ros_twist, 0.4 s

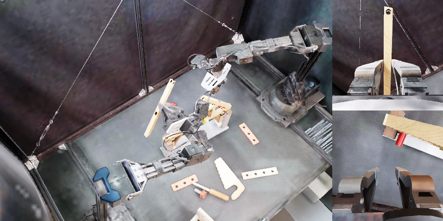R 170 -166 188, -1 -1 -100, -25 97 -1, 24. L 170 93 327, 100 1 4, 3 -80 -60, 13. Camera -285 417 1215, 41 -31 -86, -59 -80 0

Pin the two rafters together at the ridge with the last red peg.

right_twist: {linear: {x: 0.000, y: 0.000, z: 0.000}, angular: {x: 0.00, y: 0.00, z: 0.00}}
right_gripper: {position: 0.025}
left_twist: {linear: {x: -0.095, y: -0.103, z: -0.062}, angular: {x: -0.06, y: -0.13, z: -0.35}}
left_gripper: {position: 0.000}
